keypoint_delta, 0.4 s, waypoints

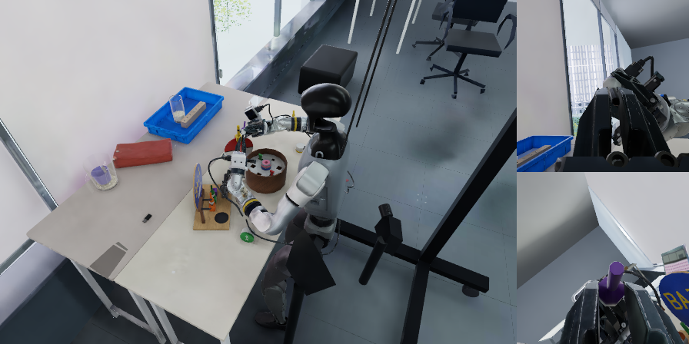R -47 723 944, -58 -43 -69, -75 62 25, 16. L -51 730 900, 10 -55 83, 99 9 -6, 5. Camera 966, 1 70 71, 100 -1 0

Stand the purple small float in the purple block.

R500498500488512502512492494 L500500500513501499488498501
